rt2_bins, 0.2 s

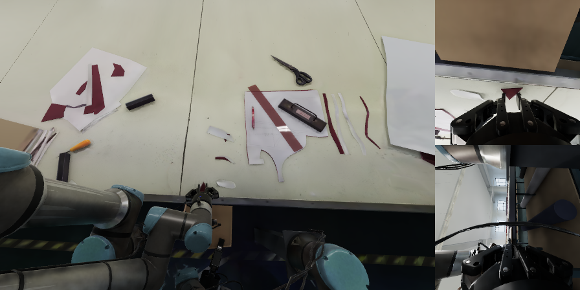R 29 -17 -6, 96 -29 0, 0 -1 -100, 5. L 245 72 15, 59 8 -80, -14 99 0, 29. Camera 122 -10 794, 39 3 -92, 4 -100 -1

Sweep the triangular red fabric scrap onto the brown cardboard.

0 128 128 128 128 128 128 255 121 127 128 128 129 114 170
